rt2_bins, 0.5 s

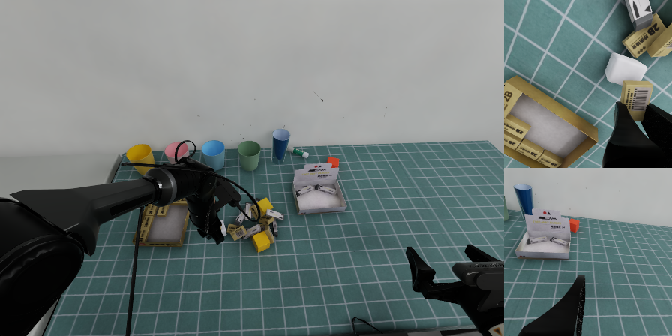R 177 -318 177, 93 -10 -35, -5 -99 15, 100. L 296 149 59, 0 1 -100, -82 -57 -1, 21. Camera 25 49 603, 66 -3 -75, -3 -100 1

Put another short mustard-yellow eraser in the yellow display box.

0 128 128 128 128 128 128 0 147 159 128 127 127 195 218
